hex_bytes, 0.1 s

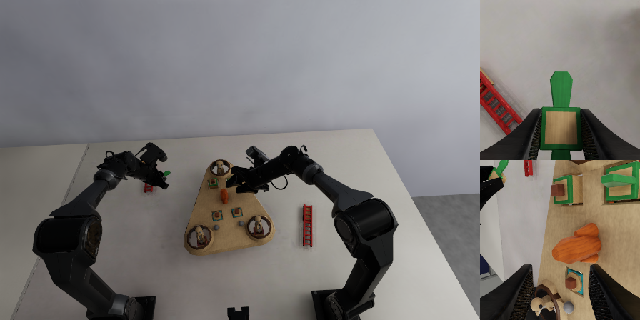R -36 696 435, -77 64 5, 64 77 5, 44. L -312 738 507, 17 90 41, 80 12 -59, 30. Camera 887, -2 79 62, 100 3 0

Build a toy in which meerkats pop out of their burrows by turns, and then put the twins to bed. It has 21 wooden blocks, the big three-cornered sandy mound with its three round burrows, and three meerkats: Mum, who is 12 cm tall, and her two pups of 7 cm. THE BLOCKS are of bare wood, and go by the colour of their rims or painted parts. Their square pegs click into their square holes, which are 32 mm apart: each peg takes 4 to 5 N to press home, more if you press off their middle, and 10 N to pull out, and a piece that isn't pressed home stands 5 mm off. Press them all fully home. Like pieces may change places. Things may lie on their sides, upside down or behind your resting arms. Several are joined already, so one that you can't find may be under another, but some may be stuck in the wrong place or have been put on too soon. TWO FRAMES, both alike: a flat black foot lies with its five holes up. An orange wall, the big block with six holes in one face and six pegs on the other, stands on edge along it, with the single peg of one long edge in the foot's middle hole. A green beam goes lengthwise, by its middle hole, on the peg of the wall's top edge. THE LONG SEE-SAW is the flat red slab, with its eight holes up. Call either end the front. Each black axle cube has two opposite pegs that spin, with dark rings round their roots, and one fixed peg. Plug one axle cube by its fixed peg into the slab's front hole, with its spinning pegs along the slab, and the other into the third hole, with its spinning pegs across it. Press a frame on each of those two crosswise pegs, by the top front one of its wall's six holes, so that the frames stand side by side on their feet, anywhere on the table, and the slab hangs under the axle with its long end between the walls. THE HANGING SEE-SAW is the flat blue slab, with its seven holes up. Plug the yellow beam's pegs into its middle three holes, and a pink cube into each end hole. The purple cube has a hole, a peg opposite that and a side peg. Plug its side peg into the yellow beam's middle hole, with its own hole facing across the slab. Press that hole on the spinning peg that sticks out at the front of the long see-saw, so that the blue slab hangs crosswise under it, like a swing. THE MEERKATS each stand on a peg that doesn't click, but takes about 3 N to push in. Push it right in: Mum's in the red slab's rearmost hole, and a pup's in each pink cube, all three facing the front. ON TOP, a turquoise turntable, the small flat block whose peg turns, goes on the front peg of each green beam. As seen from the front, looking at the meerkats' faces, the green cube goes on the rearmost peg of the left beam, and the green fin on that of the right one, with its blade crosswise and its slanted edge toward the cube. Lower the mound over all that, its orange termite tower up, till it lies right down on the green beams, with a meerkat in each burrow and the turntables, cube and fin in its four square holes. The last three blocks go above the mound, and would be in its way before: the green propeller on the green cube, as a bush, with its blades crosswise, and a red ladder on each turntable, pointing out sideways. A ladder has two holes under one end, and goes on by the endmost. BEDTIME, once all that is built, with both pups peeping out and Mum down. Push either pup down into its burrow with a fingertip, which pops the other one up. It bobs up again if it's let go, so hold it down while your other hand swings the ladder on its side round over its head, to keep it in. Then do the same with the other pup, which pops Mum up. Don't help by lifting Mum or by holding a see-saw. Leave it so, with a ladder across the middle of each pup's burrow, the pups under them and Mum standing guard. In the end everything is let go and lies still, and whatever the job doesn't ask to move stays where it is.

82B7FF80985381785E8E486A84F7ED7A582985CFFF
